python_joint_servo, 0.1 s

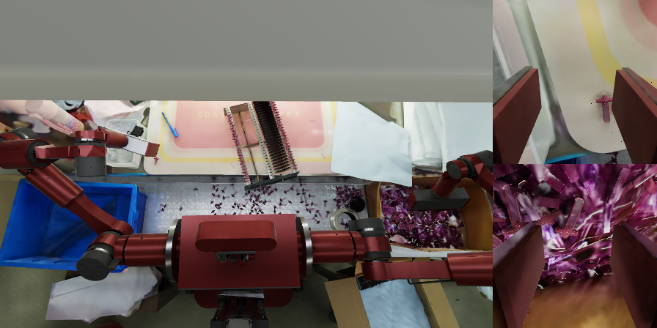R joints 82 44 -100 -111 119 85 16, 137 -705 87, -36 -25 -90, 0 -96 27, 37. L joints -38 52 -11 -123 -118 99 -70, 376 328 235, 29 -2 -96, -32 -95 -7, 39. Torso joints 386. Base. Camera 65 -20 1036, 28 0 -96, -2 -100 0
right.servo_j([1.436, 0.775, -1.744, -1.939, 2.069, 1.486, 0.278])
right.gripper.move(0.037)
left.servo_j([-0.670, 0.913, -0.197, -2.139, -2.060, 1.730, -1.226])
left.gripper.move(0.039)
torso.move(0.386)
base.move(0.000, 0.000, 0.000)

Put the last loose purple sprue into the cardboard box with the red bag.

right.gripper.move(0.036)
left.servo_j([-0.774, 0.916, -0.058, -2.147, -2.184, 1.626, -1.357])
left.gripper.move(0.037)
